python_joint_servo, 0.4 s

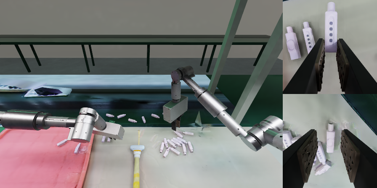R joints 159 -91 -100 -53 33 119 -10, 599 -187 53, -13 -11 -99, 67 -74 0, 27. L joints 30 71 -25 -109 -41 82 -80, 530 147 53, 41 -10 -90, -24 -97 -1, 13. Torso joints 85. Base. Camera 78 1 615, 83 0 -55, 1 -100 0
right.servo_j([2.770, -1.583, -1.751, -0.924, 0.579, 2.078, -0.175])
right.gripper.move(0.027)
left.servo_j([0.525, 1.243, -0.444, -1.904, -0.710, 1.439, -1.390])
left.gripper.move(0.013)
torso.move(0.085)
base.move(0.000, 0.000, 0.000)

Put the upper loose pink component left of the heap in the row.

right.servo_j([2.754, -1.584, -1.756, -0.901, 0.574, 2.036, -0.164])
left.servo_j([0.525, 1.332, -0.431, -1.834, -0.665, 1.533, -1.609])
left.gripper.move(0.010)
base.move(0.000, 0.000, 0.001)
